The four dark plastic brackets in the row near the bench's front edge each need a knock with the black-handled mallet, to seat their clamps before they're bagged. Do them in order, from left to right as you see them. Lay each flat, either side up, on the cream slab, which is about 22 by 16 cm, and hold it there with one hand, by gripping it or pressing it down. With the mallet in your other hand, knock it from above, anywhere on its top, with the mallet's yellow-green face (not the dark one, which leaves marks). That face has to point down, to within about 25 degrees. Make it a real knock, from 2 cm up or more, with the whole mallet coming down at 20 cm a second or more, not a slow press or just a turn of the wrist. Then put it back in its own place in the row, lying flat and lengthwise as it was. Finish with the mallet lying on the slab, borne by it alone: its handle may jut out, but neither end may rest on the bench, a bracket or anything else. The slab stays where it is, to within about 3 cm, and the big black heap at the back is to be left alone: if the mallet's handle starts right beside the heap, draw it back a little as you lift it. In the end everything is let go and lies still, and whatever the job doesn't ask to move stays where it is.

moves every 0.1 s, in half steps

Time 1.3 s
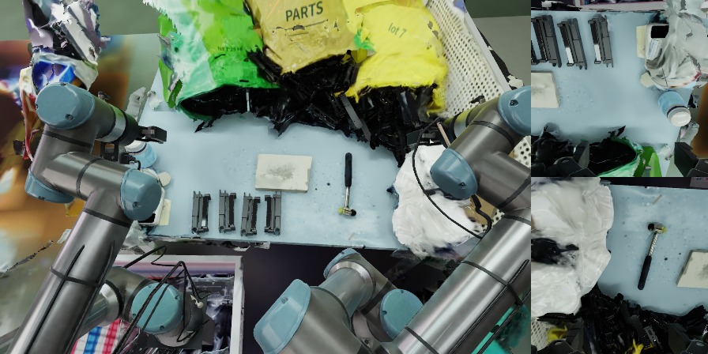C558 R602658367503587548400501503087 L421659374503588548400501505087

R495520509496500501460 L506520497498500500482
R490538518492500503460 L511540492498498500482
R476592542481502507460 L526598482494496501482
R463640564471502512490 L541648474490494501490
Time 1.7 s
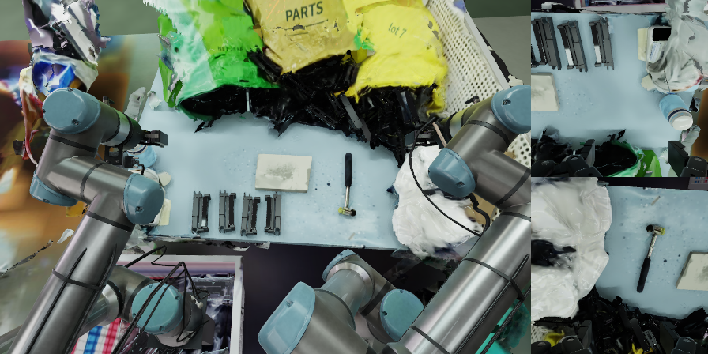C558 R601662370501589545400500503066 L422664373503588547400501505073

R452680584464504515471 L552690466488492500493
R443706595458504518486 L559716461486492500500
R440716600456504520500 L561728459484492500500
R436720600456506520500 L560732457484490500500
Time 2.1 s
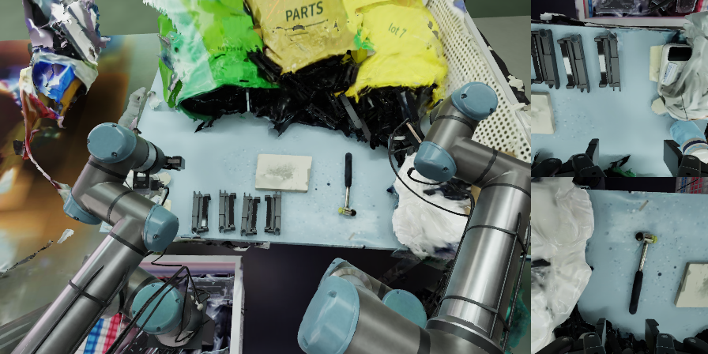C558 R595685381495595531400493505044 L429689369501591542400501501069

R436722600456506520500 L560734457484490502500
R435722598456508520500 L560732455484490502500
R437722598457508522500 L555732458486492502500
R437720598459508522500 L551732462488492500500
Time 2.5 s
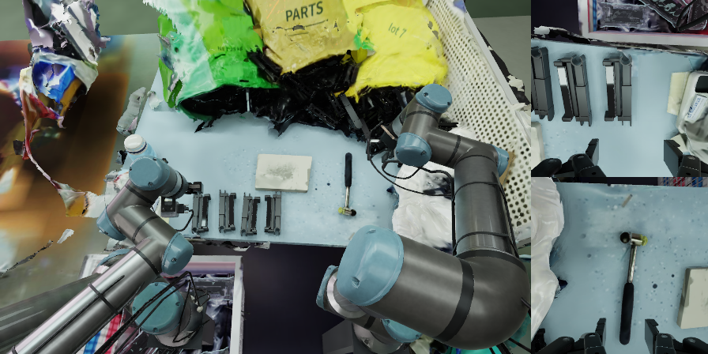C558 R588711393487598513402485510044 L437717364499593536400500497069

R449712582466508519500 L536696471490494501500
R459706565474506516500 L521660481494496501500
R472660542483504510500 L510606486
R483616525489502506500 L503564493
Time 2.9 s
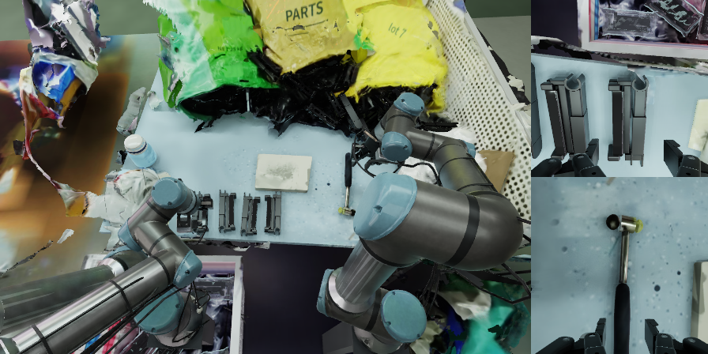C558 R583735401480598502403480515044 L440737362498594533400500495069

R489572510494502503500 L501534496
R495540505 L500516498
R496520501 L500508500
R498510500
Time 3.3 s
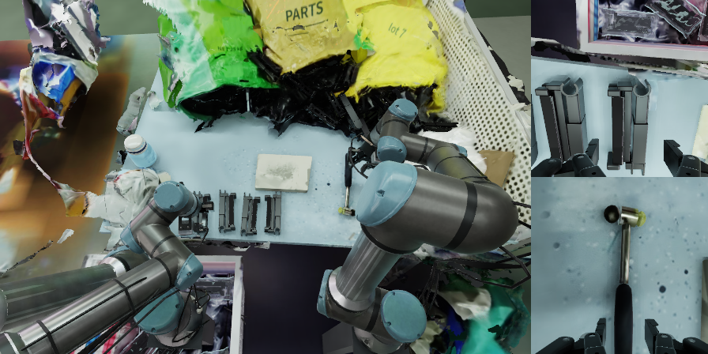C558 R582741402479598500403480516044 L440740361498595533400500495069

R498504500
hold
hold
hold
